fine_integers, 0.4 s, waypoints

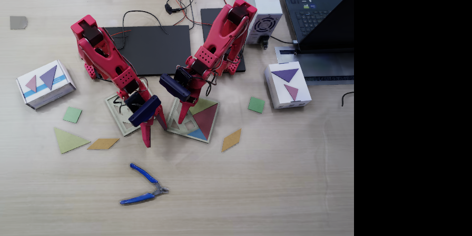R 205 -7 20, 51 46 -73, -82 51 -25, 70. L 137 61 22, 21 -18 -96, -91 32 -26, 69. Camera 388 24 622, -34 2 -94, 4 100 1
20527,-720,2016,-12664,20318,1729,7041,13731,6136,2200,-17493,24954,-4143,6880

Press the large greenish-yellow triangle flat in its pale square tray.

20531,-718,2021,-12666,20302,1726,7004,13263,7381,2940,-17435,24855,-4403,6972
